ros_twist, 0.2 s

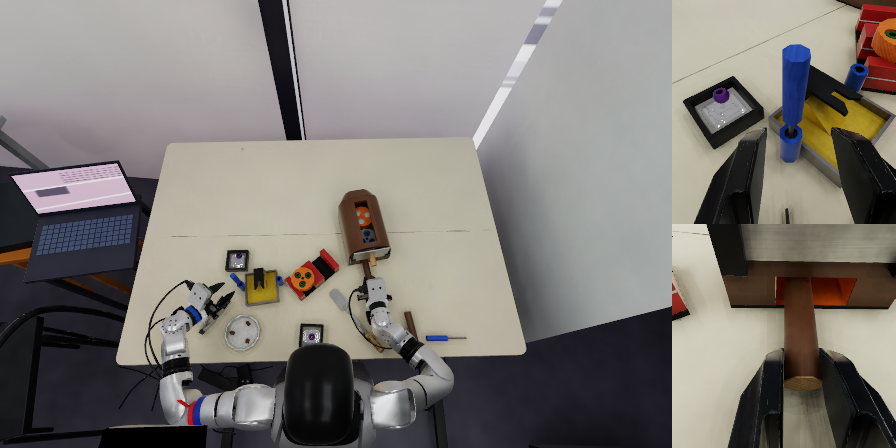R 340 -127 23, 90 16 -41, 18 -98 2, 20. L 287 287 102, 71 -56 -43, -61 -79 1, 37. Camera 29 -30 1069, 43 1 -90, 0 -100 0

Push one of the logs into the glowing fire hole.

right_twist: {linear: {x: 0.029, y: 0.010, z: 0.002}, angular: {x: 0.00, y: 0.00, z: 0.00}}
right_gripper: {position: 0.006}
left_twist: {linear: {x: 0.000, y: 0.000, z: 0.000}, angular: {x: 0.00, y: 0.00, z: 0.00}}
left_gripper: {position: 0.036}
